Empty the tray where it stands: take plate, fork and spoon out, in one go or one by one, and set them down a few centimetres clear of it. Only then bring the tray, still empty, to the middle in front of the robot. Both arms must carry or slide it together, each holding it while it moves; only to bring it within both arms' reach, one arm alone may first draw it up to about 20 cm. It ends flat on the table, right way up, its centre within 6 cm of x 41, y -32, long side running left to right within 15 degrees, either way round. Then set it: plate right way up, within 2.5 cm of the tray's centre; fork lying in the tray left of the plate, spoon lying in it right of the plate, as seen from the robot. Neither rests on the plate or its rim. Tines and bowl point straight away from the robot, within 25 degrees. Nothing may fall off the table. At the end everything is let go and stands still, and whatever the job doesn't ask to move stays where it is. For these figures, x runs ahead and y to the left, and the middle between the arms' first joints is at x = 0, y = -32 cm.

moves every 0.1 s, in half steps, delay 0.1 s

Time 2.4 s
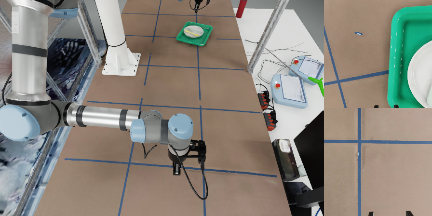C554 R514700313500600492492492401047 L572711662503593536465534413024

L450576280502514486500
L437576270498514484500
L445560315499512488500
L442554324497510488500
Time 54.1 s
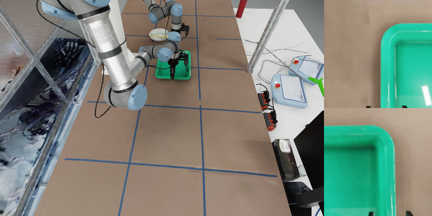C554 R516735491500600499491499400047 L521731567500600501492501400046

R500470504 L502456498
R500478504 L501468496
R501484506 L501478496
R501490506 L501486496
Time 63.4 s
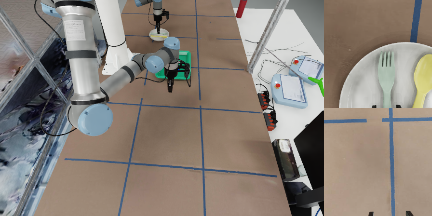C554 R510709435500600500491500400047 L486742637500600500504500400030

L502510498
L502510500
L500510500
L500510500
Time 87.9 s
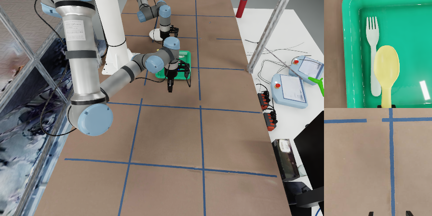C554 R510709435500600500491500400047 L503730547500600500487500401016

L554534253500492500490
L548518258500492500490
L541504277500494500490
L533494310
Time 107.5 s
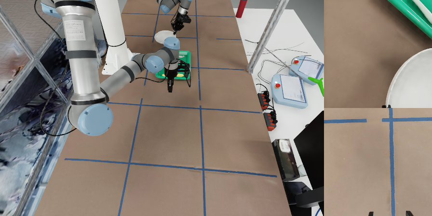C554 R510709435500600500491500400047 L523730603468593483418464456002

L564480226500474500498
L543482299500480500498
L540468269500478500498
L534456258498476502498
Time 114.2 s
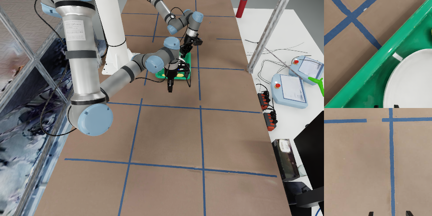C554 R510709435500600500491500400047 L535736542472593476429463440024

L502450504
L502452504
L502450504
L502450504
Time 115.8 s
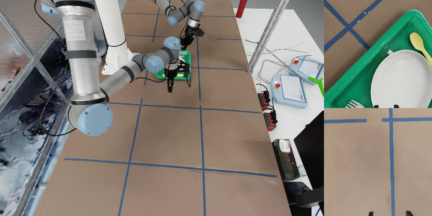C554 R510709435500600500491500400047 L536719542472593476429463440024

hold
hold
hold
hold
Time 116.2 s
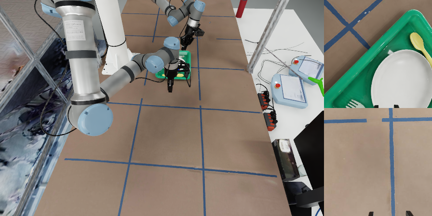C554 R510709435500600500491500400047 L536719543472593476429463440024

hold
hold
hold
hold
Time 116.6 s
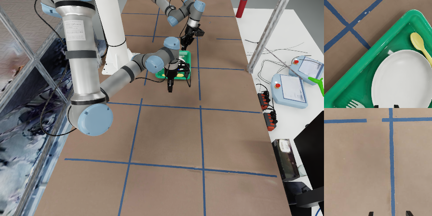C554 R510709435500600500491500400047 L536719543472593476429463440024

hold
hold
hold
hold
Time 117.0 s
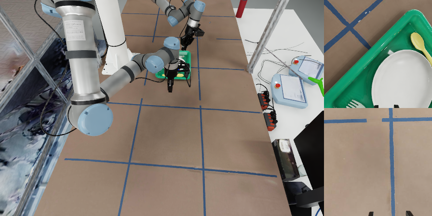C554 R510709435500600500491500400047 L536719543472593476429463440024

done
